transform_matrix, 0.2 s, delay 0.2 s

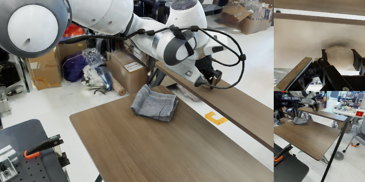R 880 109 153, 46 6 -88, -12 99 1, 46. Camera 288 -429 625, 41 72 -55, 87 -49 0
matrix: -0.877 -0.121 0.465 0.880 -0.104 0.993 0.063 0.109 -0.469 0.007 -0.883 0.153; gripper: 0.046

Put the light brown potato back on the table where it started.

matrix: -0.891 -0.147 0.429 0.813 -0.132 0.989 0.063 0.130 -0.434 -0.001 -0.901 0.188; gripper: 0.005
